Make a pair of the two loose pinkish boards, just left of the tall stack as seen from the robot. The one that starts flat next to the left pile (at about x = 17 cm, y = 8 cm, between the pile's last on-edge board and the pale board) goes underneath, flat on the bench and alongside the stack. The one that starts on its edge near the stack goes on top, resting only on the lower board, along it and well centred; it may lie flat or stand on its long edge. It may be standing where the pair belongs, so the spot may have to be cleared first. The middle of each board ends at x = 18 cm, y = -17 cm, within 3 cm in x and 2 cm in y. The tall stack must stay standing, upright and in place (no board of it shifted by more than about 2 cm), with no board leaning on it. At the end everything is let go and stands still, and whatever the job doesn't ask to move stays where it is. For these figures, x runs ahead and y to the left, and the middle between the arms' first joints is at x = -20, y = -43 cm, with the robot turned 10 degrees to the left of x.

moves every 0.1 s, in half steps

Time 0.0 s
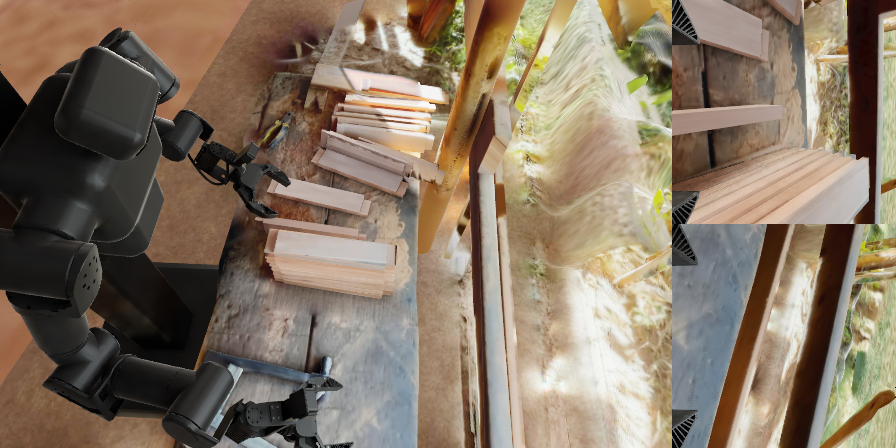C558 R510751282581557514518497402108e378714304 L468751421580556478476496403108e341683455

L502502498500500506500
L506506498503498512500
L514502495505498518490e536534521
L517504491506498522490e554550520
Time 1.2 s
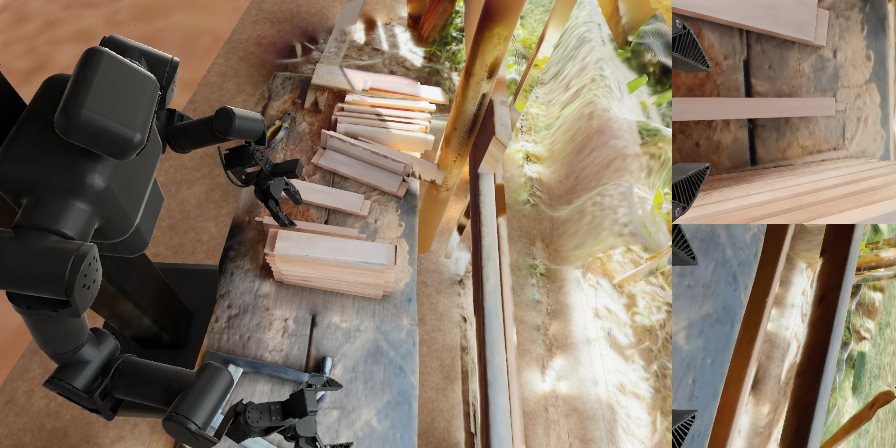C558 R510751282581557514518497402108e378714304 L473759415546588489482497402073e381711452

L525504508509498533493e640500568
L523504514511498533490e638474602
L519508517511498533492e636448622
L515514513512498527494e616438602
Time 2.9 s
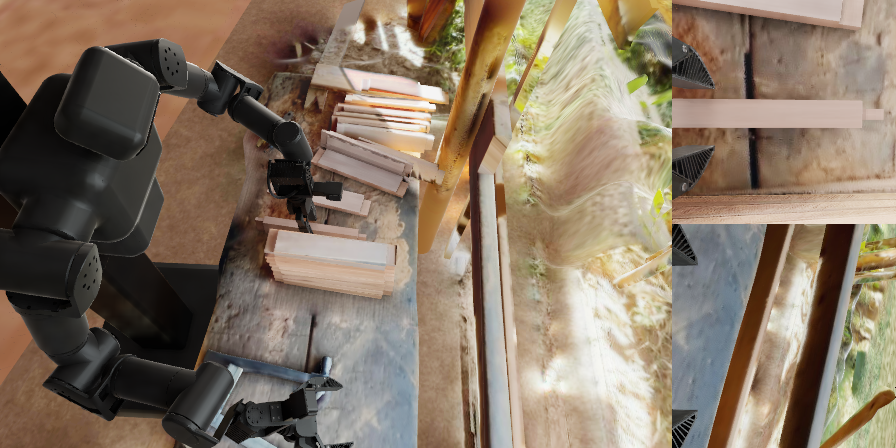C558 R510751282581557514518497402108e378714304 L482774415518598497485500401048e420698475

L500532500500500500493
L496528498500500502495
L496520498
L498510498500500500460
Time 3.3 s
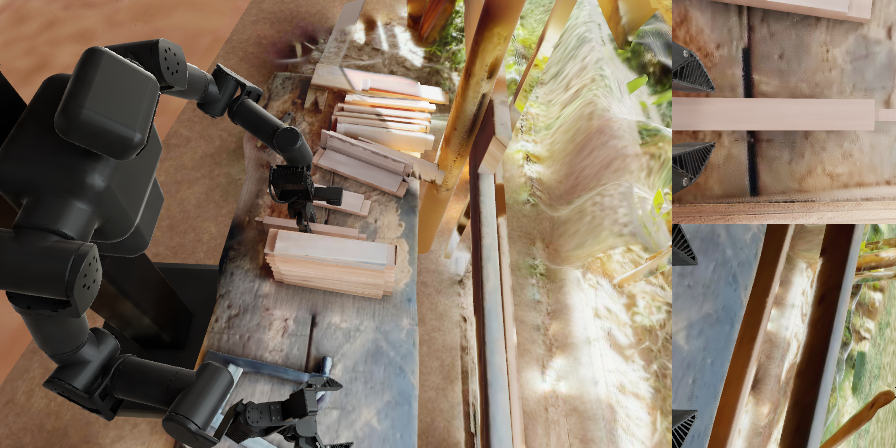C558 R510751282581557514518497402108e378714304 L482778415517599498485500401039e420699474

L500502498500500500460
L498500496500500500467
L498500494498500500477
L498498494498500500477
L498498494498502500477
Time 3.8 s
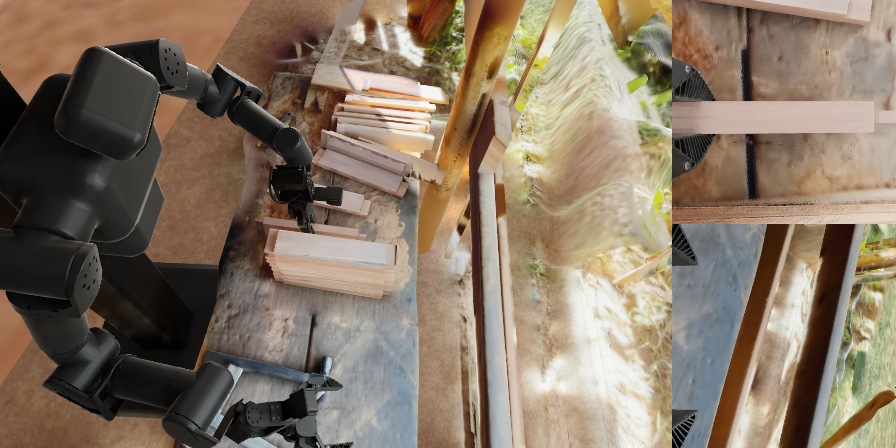C558 R510751282581557514518497402108e378714304 L482779415517598498486500401024e420699474

L498494496
L500488498
L502478500
L504472502e511484515
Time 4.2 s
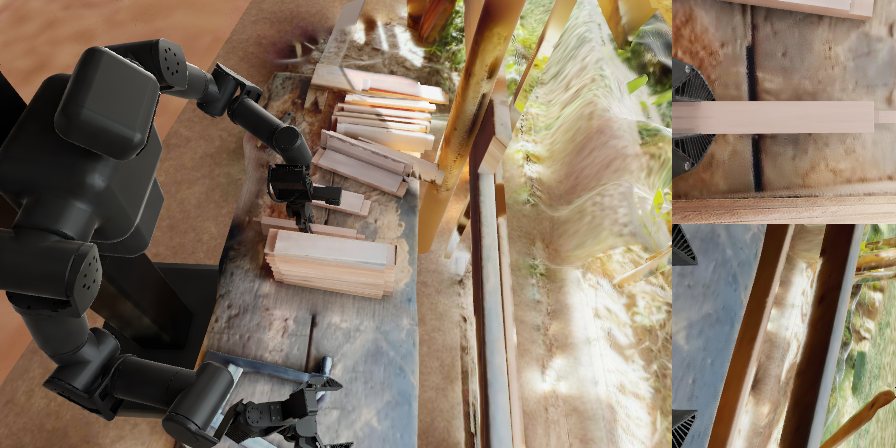C558 R510751282581557514518497402108e378714304 L480776414516599497485499401024e420699475

L508480501e511484515
L508492505
L502498502
L502496502
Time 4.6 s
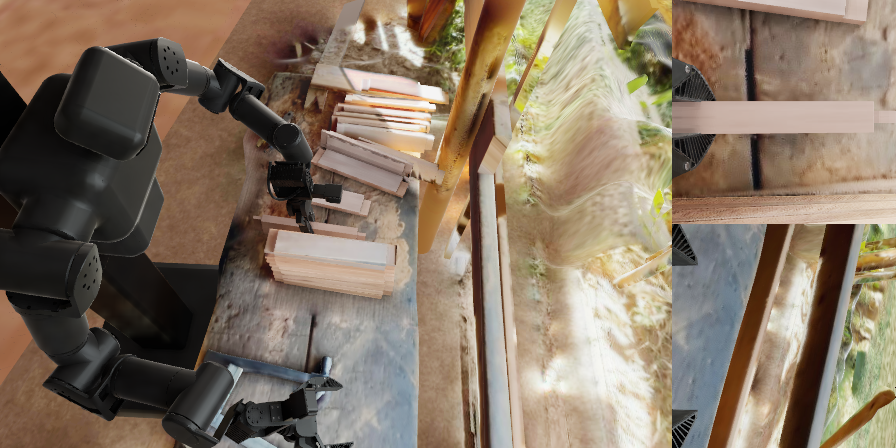C558 R510751282581557514518497402108e378714304 L481775415517599497485500401024e421696477

L504496502
L504498502
L504498502
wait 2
L487498511
L470498522
L451500536
L441500543
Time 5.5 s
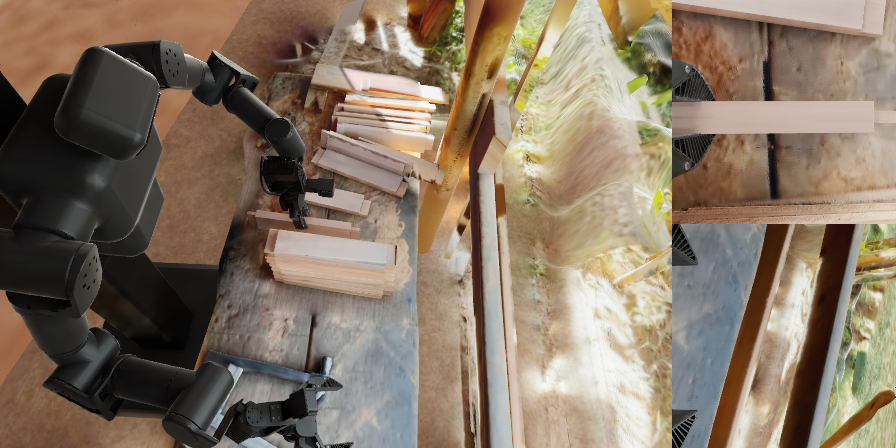C558 R510751282581557514518497402108e378714304 L475774420517598497485499401024e416693482

L451502536
L448500534
L443500536
L439500543
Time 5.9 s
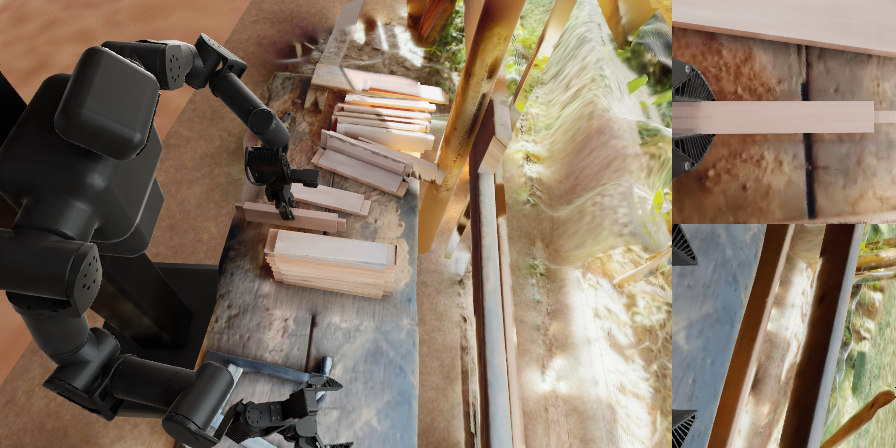C558 R510751282581557514518497402108e378714304 L465774427518598497485500401024e408686490

L437500543
L439500541
L443500538502502502490
L460500523
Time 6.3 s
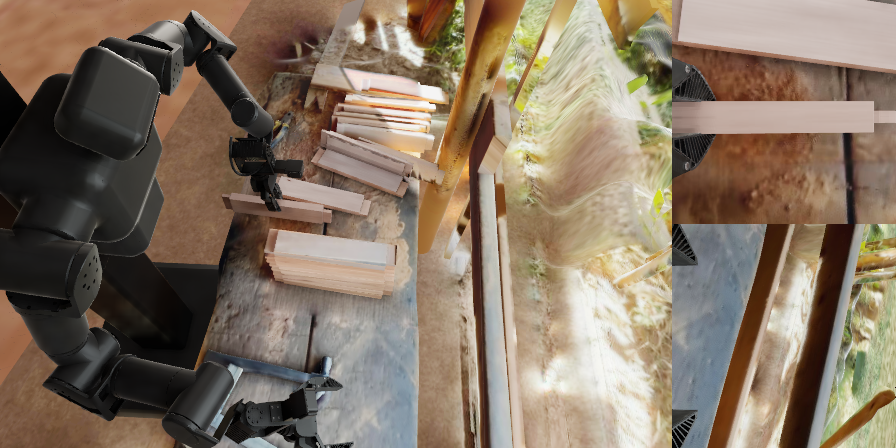C558 R510751282581557514518497402108e378714304 L455774435517598497485500401024e403675498

L469502518
L471504518
L471506520
L475504516
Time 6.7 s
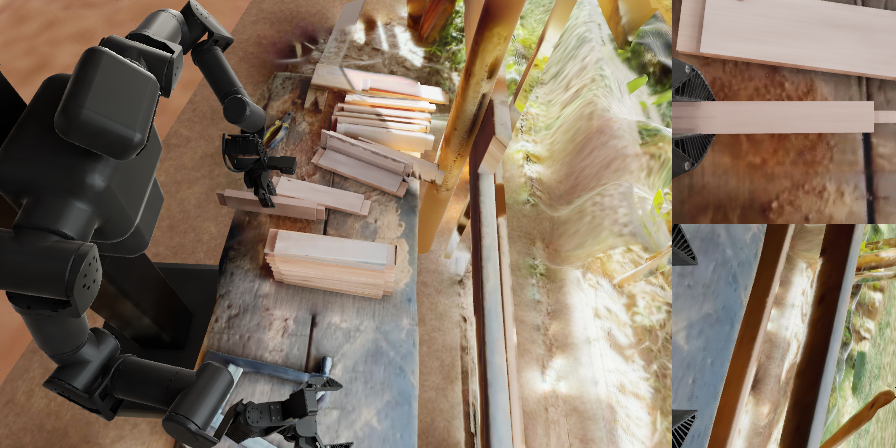C558 R510751282581557514518497402108e378714304 L450774438517598497484500401024e402669501

L481502511
L487502509
L490508505
L492512503
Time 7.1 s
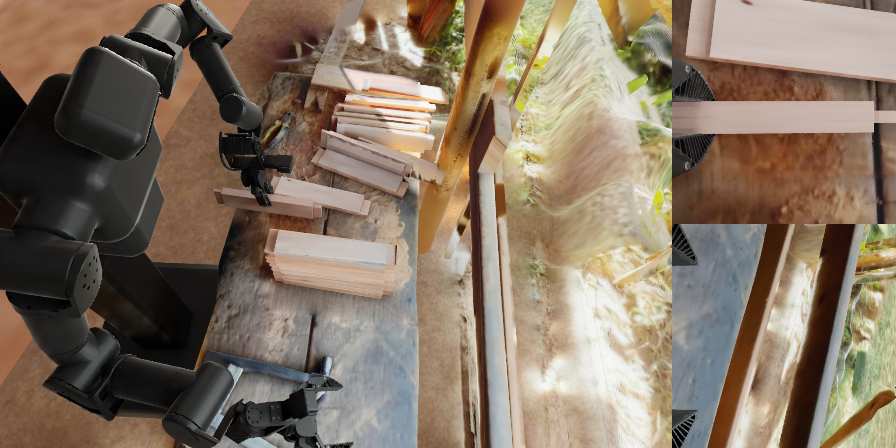C558 R510751282581557514518497402108e378714304 L448775440517598497484500401024e402667502

L492516503
L490518503
L494512502500502500521
L494506500500502502521
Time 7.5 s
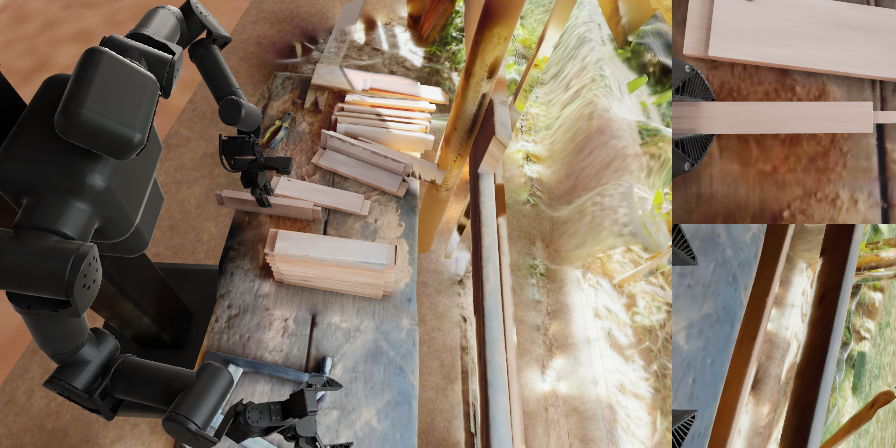C558 R510751282581557514518497402108e378714304 L448777440518598497484500401030e401668501

L494502500500500502519
L496502502500500502508
L494504502
L494504502
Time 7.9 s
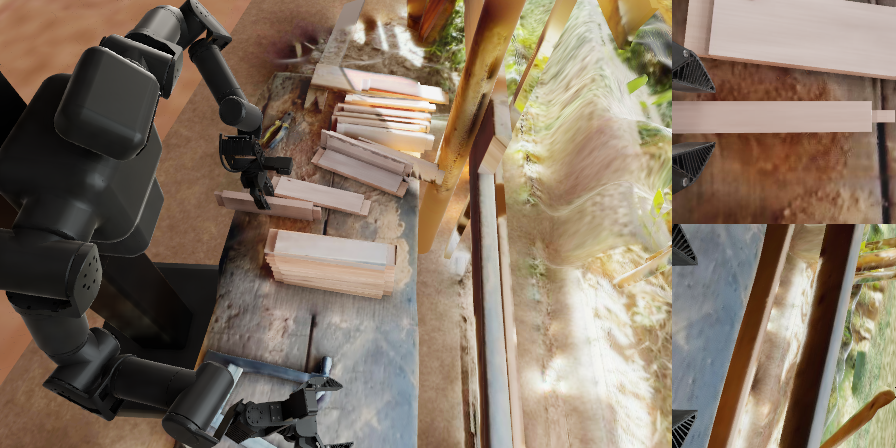C558 R510751282581557514518497402108e378714304 L447777440517598497484500401043e401667501

L496502502
L496502502
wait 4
L500480500
L500460500
L508432503
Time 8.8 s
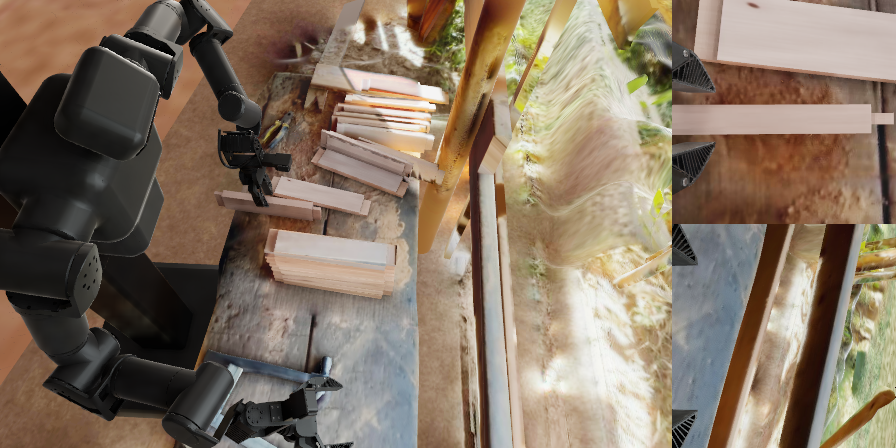C558 R510751282581557514518497402108e378714304 L447772440516599497484500401043e404661503

L511416509500502498500
L525442532500508496500
L532476552500512498500
L533492564502512500500
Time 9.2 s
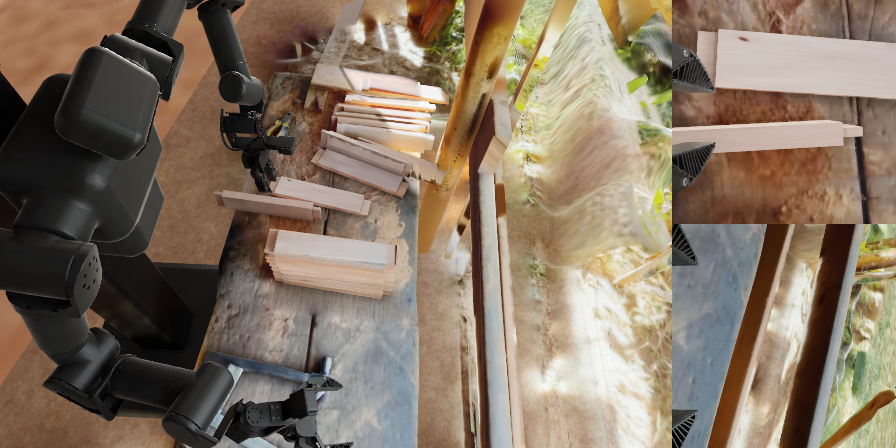C558 R510751282581557514518497402108e378714304 L451763447516598495478498402043e415640504

L537496567504512498490
L541500567502512496490
L539502567502510498492
L539502569502510498489
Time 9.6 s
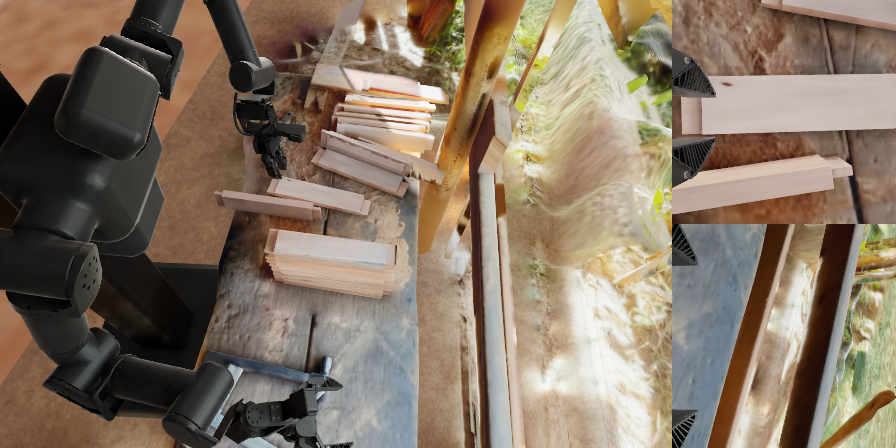C558 R510751282581557514518497402108e378714304 L458763460517598493470499405034e419630503

L539502567502510498491e517472491
L537504567502510498494e515476491
L539504565502512498490
L541502567502512498492
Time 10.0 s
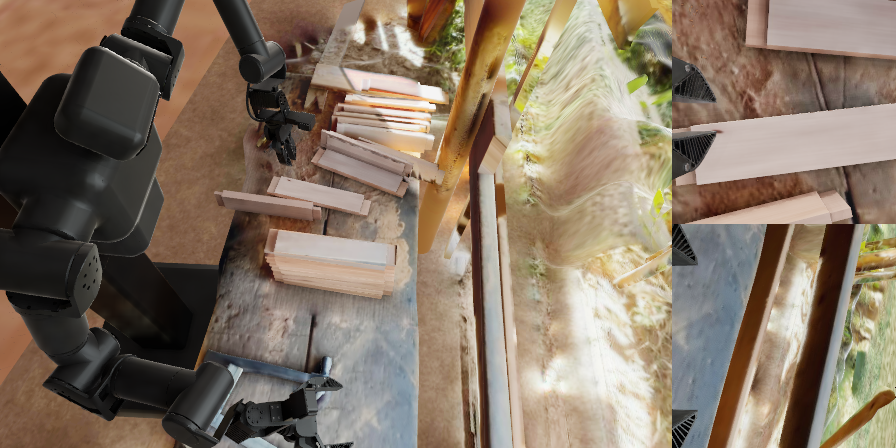C558 R510751282581557514518497402108e378714304 L465764472517598492462499408024e422627501

L541502565500510498494
L539502565500510498490
L539502567502512498492
L539502565502512498494
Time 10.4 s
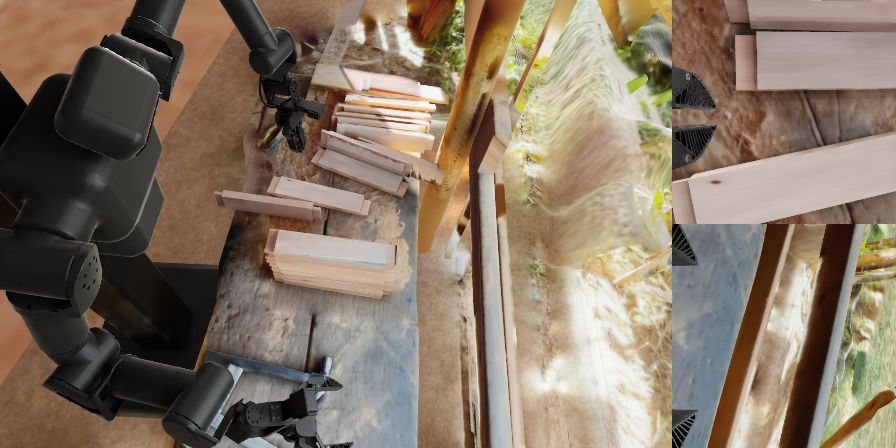C558 R510751282581557514518497402108e378714304 L471765484517598491455499411014e423626501

L539502561500510498493
L534504556500508498494
L532502548500508498500
L527502536500506498500
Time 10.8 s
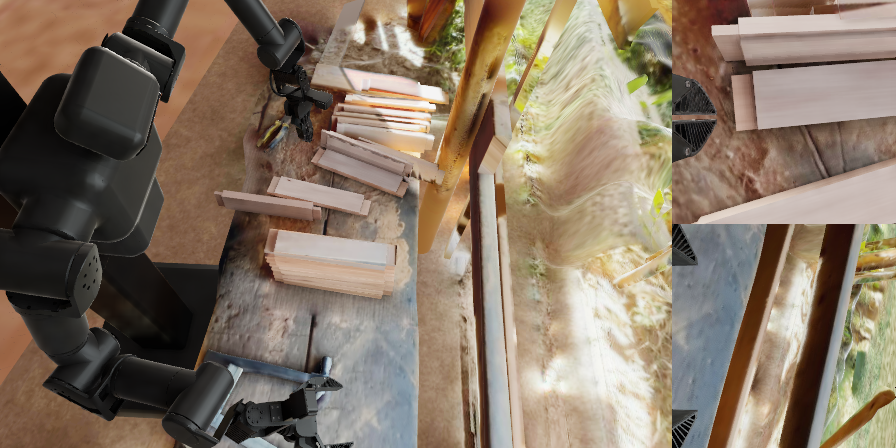C558 R510751282581557514518497402108e378714304 L478765496516598489448499414005e424629501

L518500521
L513500513500502498496
L515500513500504498500
L515500517e492516505
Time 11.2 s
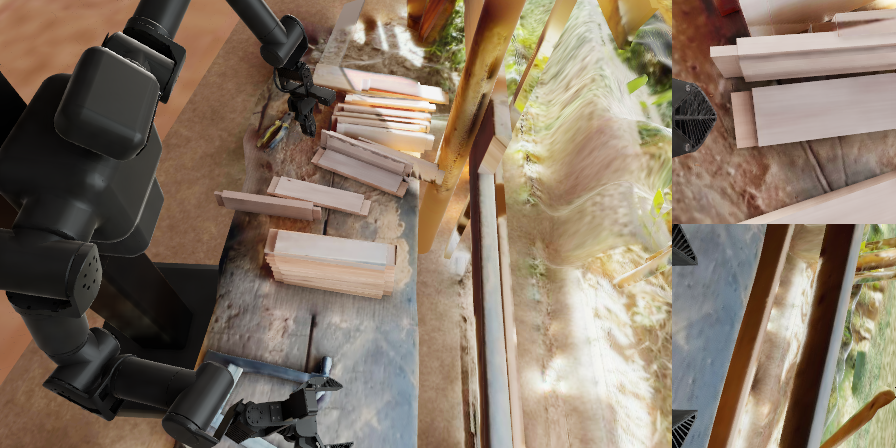C558 R510751282581557514518497402108e378714304 L480765500517598490446500416000e424630501

L513502513498504498500e492514505
L513500511
L515498511
L513500509500502498500
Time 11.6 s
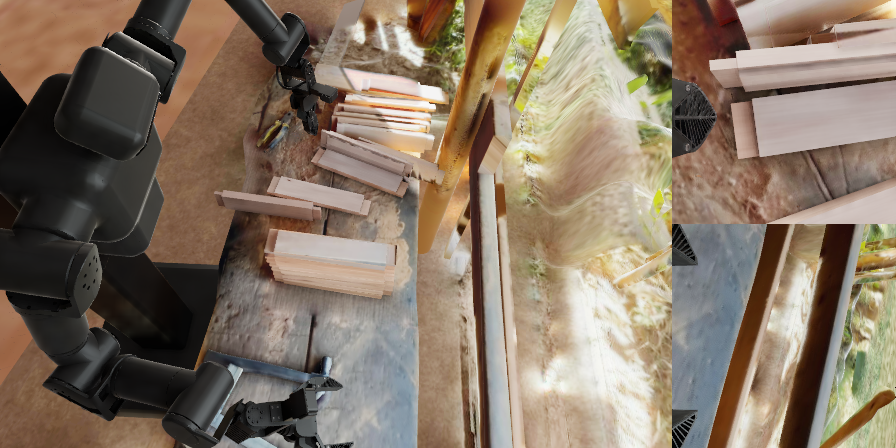C558 R510751282581557514518497402108e378714304 L481766503517598489445500416000e423632502

L511500507
L508500503
L506500500
L504500498
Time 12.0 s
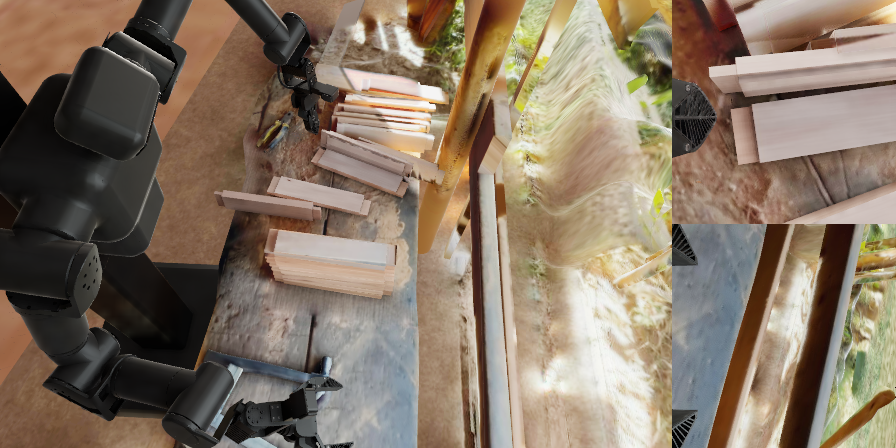C558 R510751282581557514518497402108e378714304 L482766504517598489445500417000e424633502

L504500498
L504498498
hold
hold
hold
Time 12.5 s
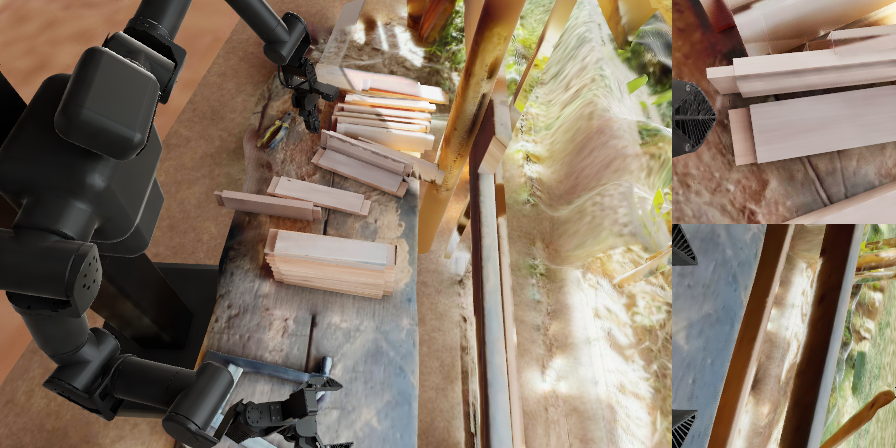C558 R510751282581557514518497402108e378714304 L483766504517598489445500417000e424633501

hold
L498508500506504504500
L498514500512506505500
L496524500521508506500
L492532501525510510500
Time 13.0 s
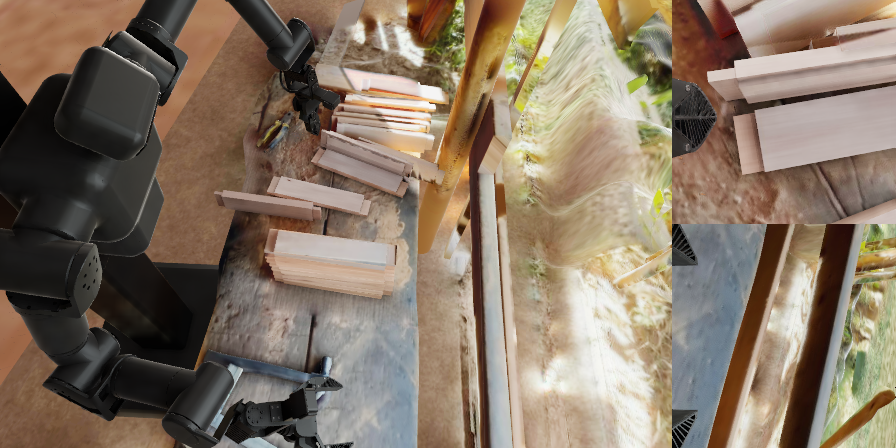C558 R510751282581557514518497402108e378714304 L483769505514599499441508419000e428634500

L490536499529514512500
L490538501531516512500
L488540499531516510500
L488540499531516510500
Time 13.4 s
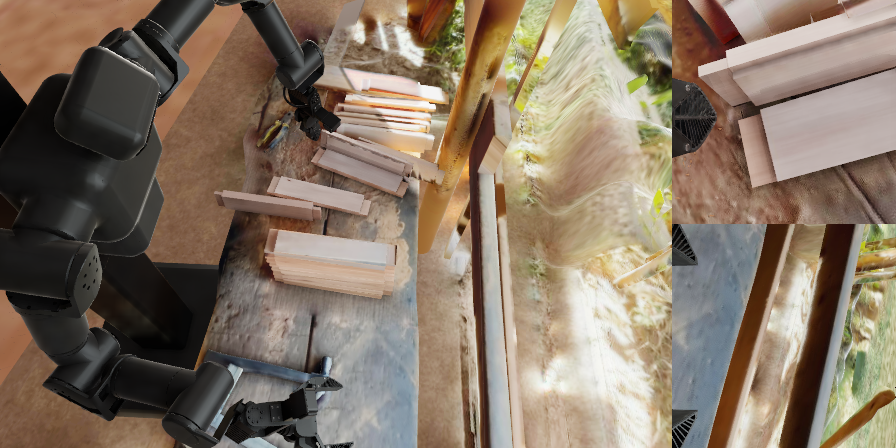C558 R510751282581557514518497402108e378714304 L482776506509598520433521429000e441637493

L492552499519510509500
L500564502510506505500
L512546499
L523524484
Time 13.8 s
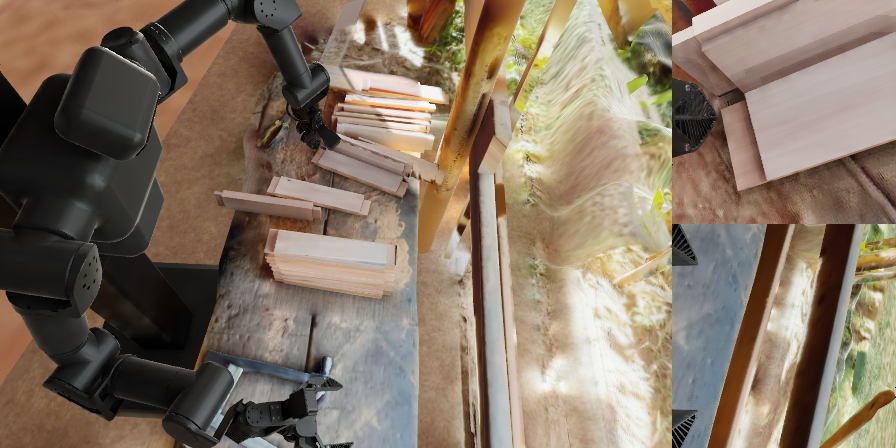C558 R510751282581557514518497402108e378714304 L483785506507596527429524433000e450644486

L538508473
L540504467
L541500455498504498500
L537500453498508498500e515506483
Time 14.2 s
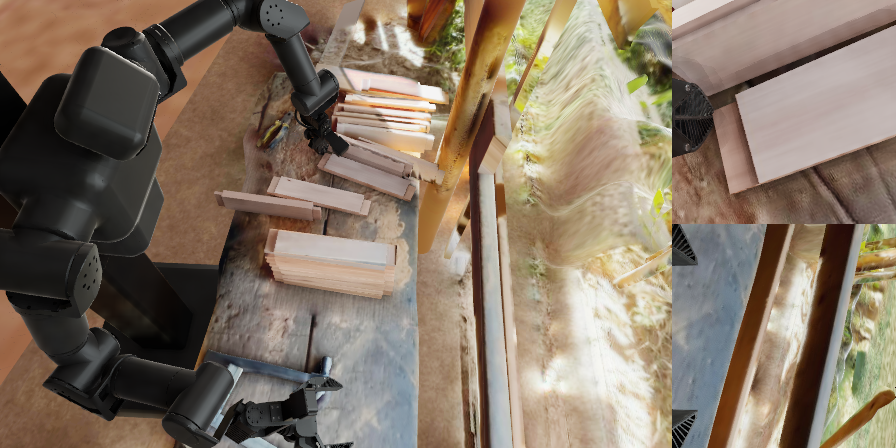C558 R510751282581557514518497402108e378714304 L489786500507596527428524434000e454646482

L531500454500506498500
L528500450500506498500
L526500446
L520500444
